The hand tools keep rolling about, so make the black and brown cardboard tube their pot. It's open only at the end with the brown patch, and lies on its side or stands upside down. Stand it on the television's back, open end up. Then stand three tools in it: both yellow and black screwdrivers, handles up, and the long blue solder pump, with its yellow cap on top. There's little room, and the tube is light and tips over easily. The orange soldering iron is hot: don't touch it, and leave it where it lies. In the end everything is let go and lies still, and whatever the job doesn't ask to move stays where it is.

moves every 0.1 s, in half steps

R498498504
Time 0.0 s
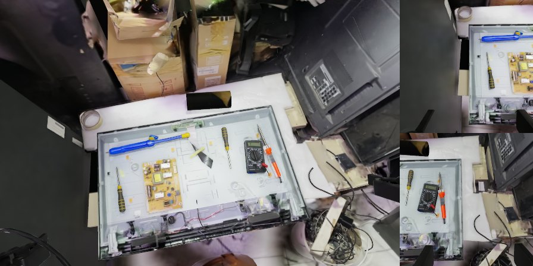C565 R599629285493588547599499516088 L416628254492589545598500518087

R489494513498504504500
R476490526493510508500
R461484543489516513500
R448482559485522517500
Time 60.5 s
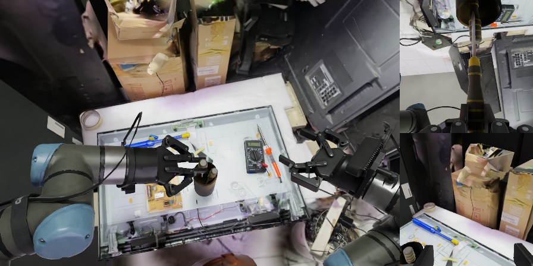C565 R552638308431535564568500573087 L502640294587547514488493599020

L500532502
L500532500
L500532500
L500536500
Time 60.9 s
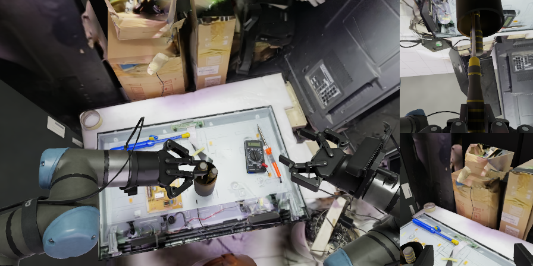C565 R552638308431535564568500573087 L502646294587547514488493599020

L500534502
L500534502
L500532502
L502534502
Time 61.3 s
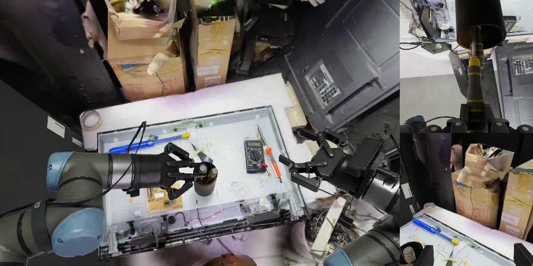C565 R552638308431535564568500573087 L502651294587547514488493599020

L502532502
L502534502
L502534502
L502534502
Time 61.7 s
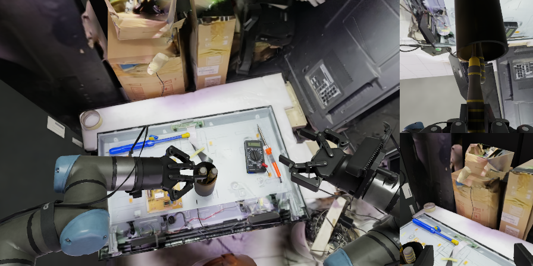C565 R552638308431535564568500573087 L502657295587547514487493599020

L502532502
L500520500
L500520500
L500520500
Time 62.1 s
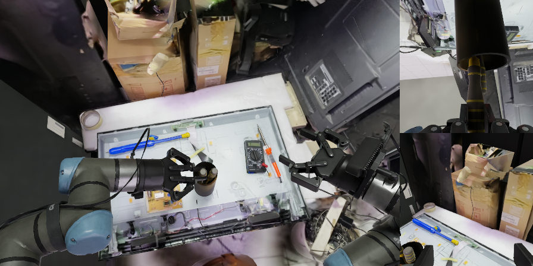C565 R552638308431535564568500573087 L502661295587546514488493599020

L502524502
L502522502
L502520502
L500518500
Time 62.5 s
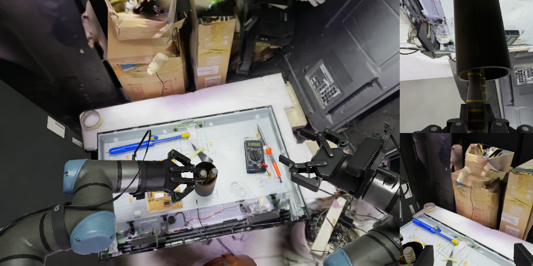C565 R552638308431535564568500573087 L502665295587547514487493599020

L500514500
L500514500
L500514502
L500514502
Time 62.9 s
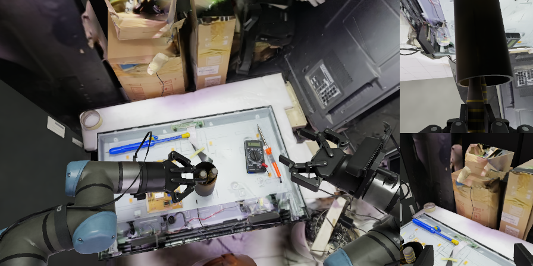C565 R552638308431535564568500573087 L502667295587546514487493599020

L502512502
L502512500
L502510500
L500510500
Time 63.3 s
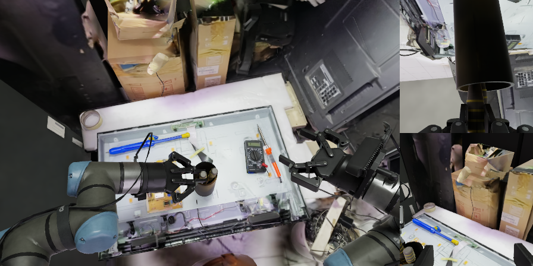C565 R552638308431535564568500573087 L503669295587547514487493599020

L500508500
L500508500
L500508500
L500508500
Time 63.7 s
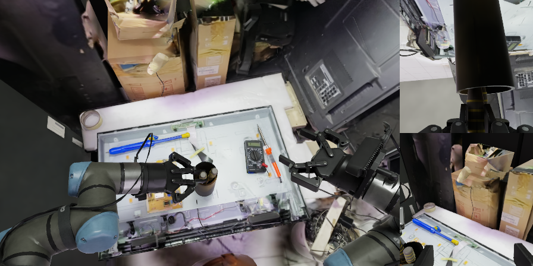C565 R552638308431535564568500573087 L503670295587546514487493599020

L500508500
L500508500
L500508502
L500508502
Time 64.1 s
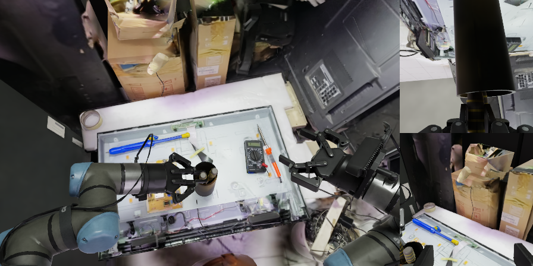C565 R552638308431535564568500573087 L503671295587546514487493599020

L500506502
L500506500
L502506500
L502506500
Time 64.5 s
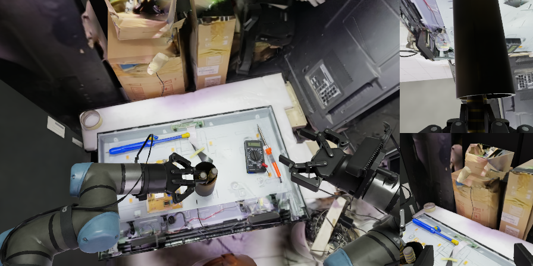C565 R552638308431535564568500573087 L503672296587547514487493599020

L502504500
hold
hold
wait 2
L500500500500500500522
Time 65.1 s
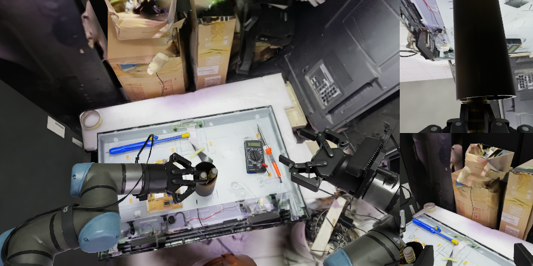C565 R552638308431535564568500573087 L503672296587546514488493599020

L500500500500500500522
L500500500500500500522
L500500500500500500515
L492490499
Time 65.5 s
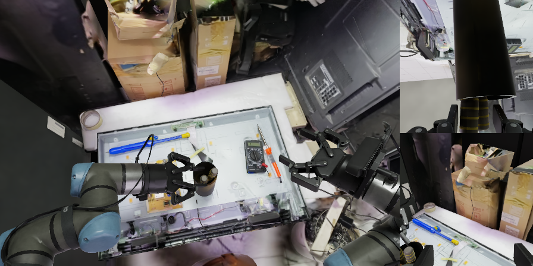C565 R552638308431535564568500573087 L503672296587546514488494599042

L486482497
L480474497
L482472497
L482472499
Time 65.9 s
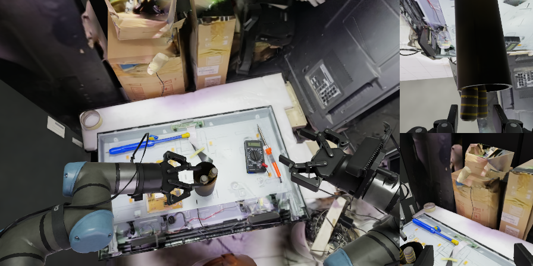C565 R552638308431535564568500573087 L500668295588546514487494599042

L482472499
L480472499
L480472497
L480472497
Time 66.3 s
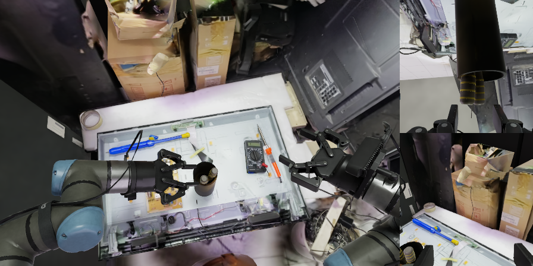C565 R552638308431535564568500573087 L497663295588546514487494599042

L482472497
L482470499
L482472497
L486482499
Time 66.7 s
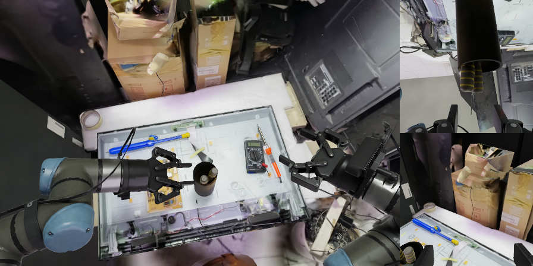C565 R552638308431535564568500573087 L494659294588546514487494599042

L492490499
hold
hold
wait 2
L500504500498500504500
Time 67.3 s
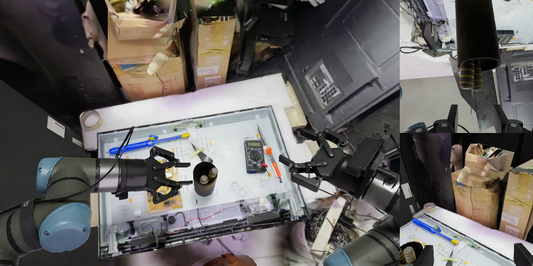C565 R552638308431535564568500573087 L493658294587547514487494599042

L498518502493504510500
L495536508489508517500
L489558515482514527500
L480576523478514537500
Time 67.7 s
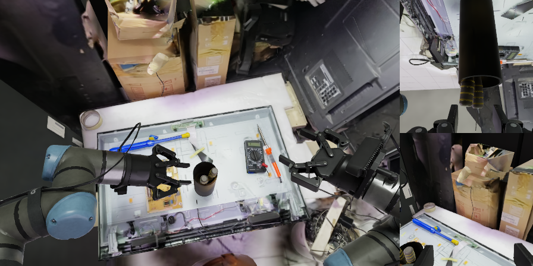C565 R552638308431535564568500573087 L492665296581558505493500600042

L472590534475514546500
L461600545476512555500
L454606561478510561500
L447606575482506565500
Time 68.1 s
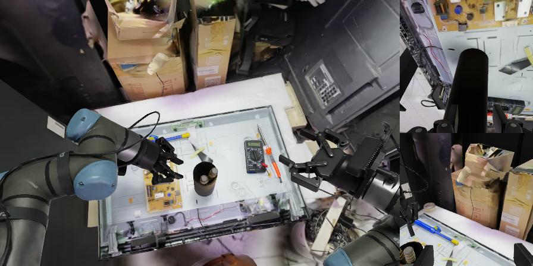C565 R552638308431535564568500573087 L484683305557582490498514599042

L444602588487502569500
L443594598493498570500
L445584607499494568500
L453572609504490562500
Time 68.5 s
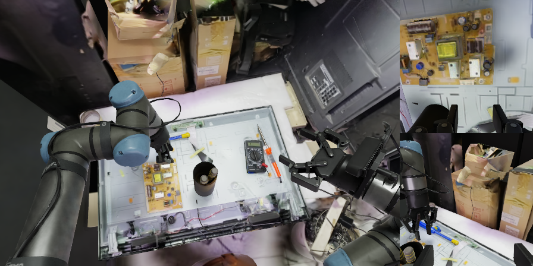C565 R552638308431535564568500573087 L474699323517598487490515598042

L461556604508490557500
L472544594511490549500
L481532579513490541500
L488524561512492531500
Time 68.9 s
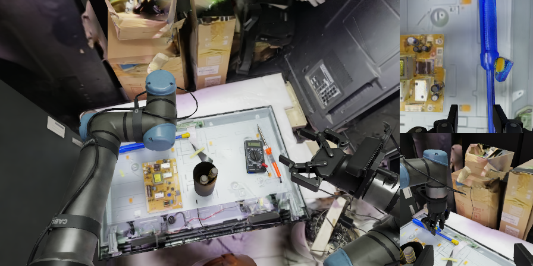C565 R552638308431535564568500573087 L469706339488599494481503598042

L493514538507494518500
L499506518503498508500
L502502504
L502504498
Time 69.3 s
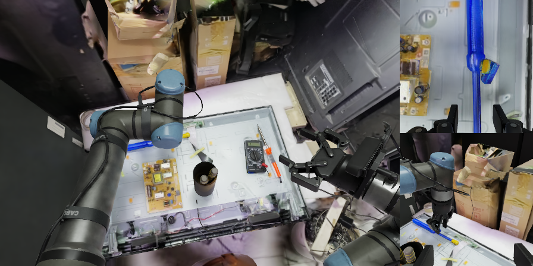C565 R552638308431535564568500573087 L468708342482598496479500598042

hold
hold
hold
hold
L500508502500500500494
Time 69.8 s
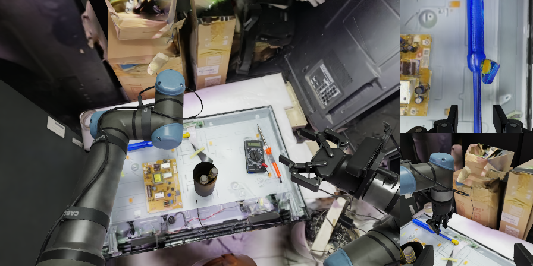C565 R552638308431535564568500573087 L468708342482598496479500598042

L500518502500500500494
L498526504500500502494
L498526502
L498524502
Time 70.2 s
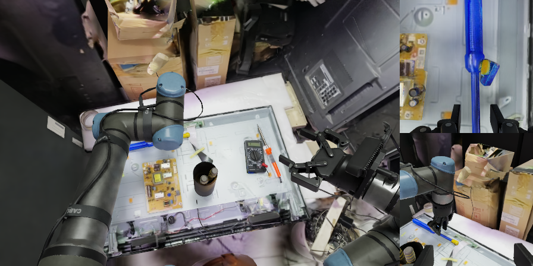C565 R552638308431535564568500573087 L468711343481598497479499598036

L500522500
L500522500
L500520500498498500500
L500520500
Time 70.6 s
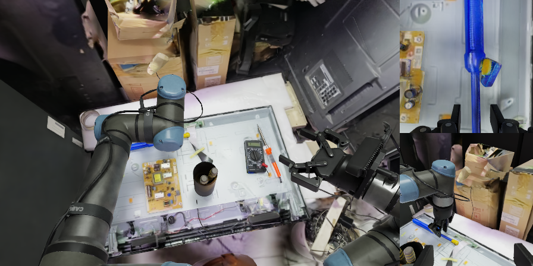C565 R552638308431535564568500573087 L468714343481598496479500598036

L500518500
L500514502
L498514500
L498514500
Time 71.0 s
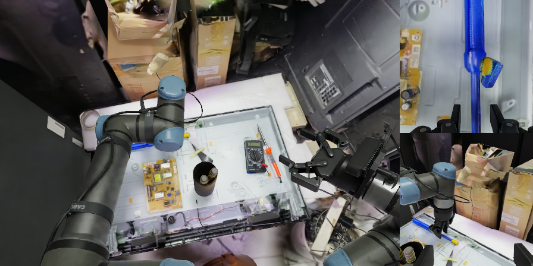C565 R552638308431535564568500573087 L468716343481598496478500598036

L498512500500500502500
L500512500
L500512500
L500512500
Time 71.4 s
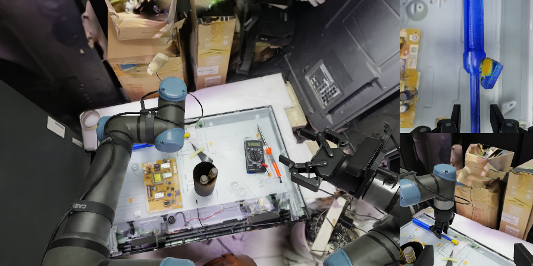C565 R552638308431535564568500573087 L467717343480598496478499598036

L500512500
L500512500
L500512500
L500510500
